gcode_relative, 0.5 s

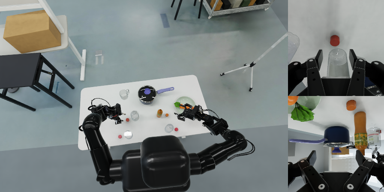R 394 -255 150, 57 67 -47, -76 65 0, 87. L 378 216 104, 3 -34 -94, 100 8 0, 55. Camera 46 40 1272, 40 -3 -92, -9 -100 -1

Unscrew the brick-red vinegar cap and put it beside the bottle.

M2
